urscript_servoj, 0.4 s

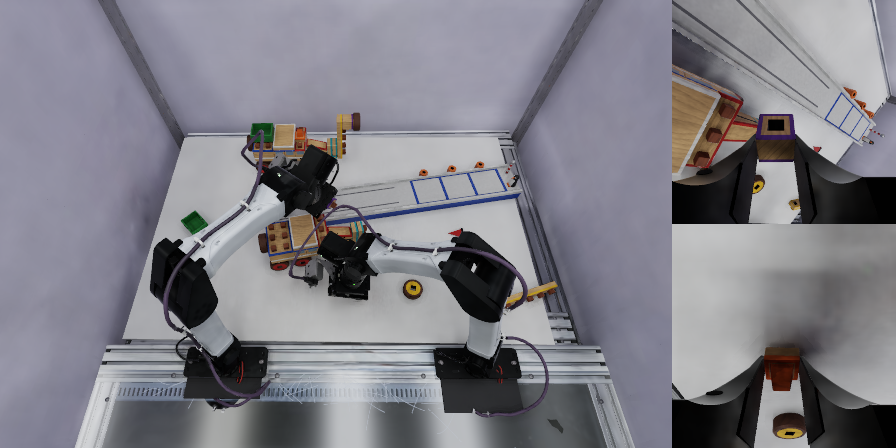R joints 58 107 68 -42 -4 -30, 180 -19 19, 3 19 -98, 100 -2 2, 31. L joints -38 96 88 -49 -19 -85, 352 60 199, 61 -6 -79, 62 -58 52, 31. Camera -173 15 960, 51 2 -86, 1 -100 -2
servoj([1.0200, 1.8610, 1.1868, -0.7337, -0.0662, -0.5221]) # right
rq_move(161) # right
servoj([-0.6621, 1.6688, 1.5297, -0.8634, -0.3340, -1.4753]) # left
rq_move(161) # left

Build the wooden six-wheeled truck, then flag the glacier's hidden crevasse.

servoj([1.0292, 1.8618, 1.1847, -0.7720, -0.0791, -0.5298]) # right
rq_move(255) # right
rq_move(255) # left
